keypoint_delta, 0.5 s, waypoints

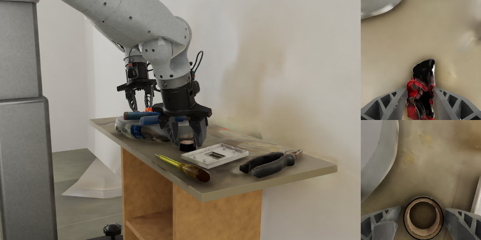R 15 232 870, 20 94 28, 84 -1 -55, 51. L -127 226 1264, 13 94 -33, -98 18 12, 28. Camera 247, 0 20 98, 100 0 0

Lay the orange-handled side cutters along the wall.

R500454500496500502504500498 L500492498478504503522496497
